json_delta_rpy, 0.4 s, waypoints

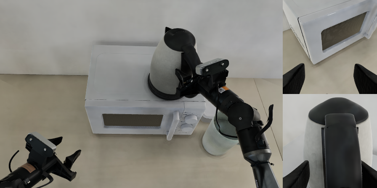R 439 -173 434, 85 43 -29, 44 -90 -3, 61. L 249 181 296, 70 -46 -55, -56 -83 -2, 65. Camera -2 -1 981, 54 -5 -84, -2 -100 4

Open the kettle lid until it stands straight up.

{"right": {"position": {"x": -5.9, "y": -8.4, "z": 7.1}, "rotation": {"roll": -0.5, "pitch": -1.5, "yaw": -0.4}, "grip": 0.62}}
